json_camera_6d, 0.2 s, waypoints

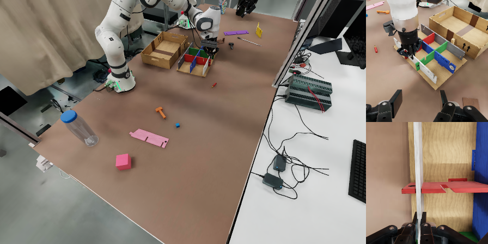R 221 -533 1355, 4 59 81, -93 -27 24, 7. L 433 -822 1266, -63 66 41, -42 -73 53, 62. Camera 858, -2 -59 -81
{"right": {"position": [0.221, -0.533, 1.355], "rotation": [-0.363, 0.761, -0.538, -0.931, -0.274, 0.240], "gripper": 0.007}, "left": {"position": [0.433, -0.822, 1.266], "rotation": [-0.653, -0.158, -0.740, -0.424, -0.733, 0.531], "gripper": 0.062}}

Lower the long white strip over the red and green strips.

{"right": {"position": [0.221, -0.540, 1.343], "rotation": [-0.363, 0.754, -0.547, -0.931, -0.277, 0.236], "gripper": 0.026}, "left": {"position": [0.438, -0.829, 1.277], "rotation": [-0.581, 0.052, -0.813, -0.570, -0.739, 0.360], "gripper": 0.080}}
